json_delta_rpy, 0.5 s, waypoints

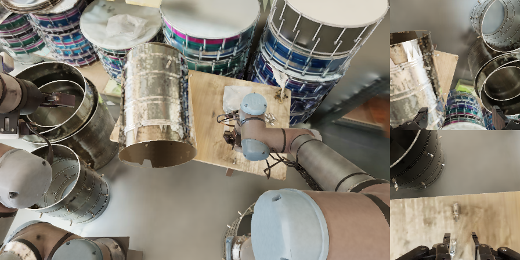R 411 -191 65, 0 0 -100, 32 95 -1, 30. L 373 360 433, 49 -1 -87, 1 100 -1, 87. Camera 4 -4 954, 48 -1 -88, -1 -100 1

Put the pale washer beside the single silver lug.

{"right": {"position": {"x": 132.3, "y": -27.1, "z": 1.4}, "rotation": {"roll": -0.1, "pitch": -0.1, "yaw": -13.1}, "grip": 0.34}, "left": {"grip": 1.00}}
